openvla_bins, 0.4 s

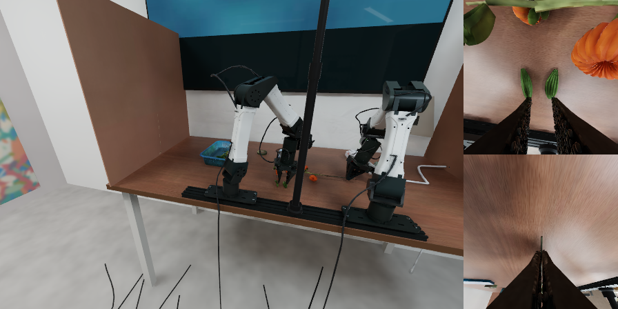R 553 107 887, -31 86 40, -16 37 -91, 1. L 229 115 839, -8 94 34, 99 12 -10, 32. Camera 459, 0 -92 -38

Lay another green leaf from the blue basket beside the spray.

128 128 128 128 128 128 1 98 73 149 130 70 102 92
